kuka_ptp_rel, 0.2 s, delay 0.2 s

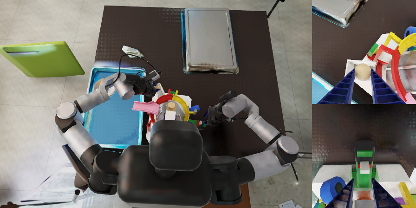R joints -36 -75 38 -111 -87 69 42, 322 -233 132, 2 26 -97, -100 8 0, 33. L joints -70 63 -62 -102 85 42 95, 473 44 233, 35 -61 -71, -86 -51 1, 30. Camera -47 22 1341, 35 2 -94, 4 -100 -1

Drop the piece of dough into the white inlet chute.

R: PTP_REL {A1 0.77, A2 -0.50, A3 -0.07, A4 -0.99, A5 0.64, A6 -0.97, A7 0.83}
R: GRIP(32.6)
L: PTP_REL {A1 0.25, A2 -0.15, A3 0.15, A4 0.34, A5 0.83, A6 -0.34, A7 1.58}
L: GRIP(22.9)
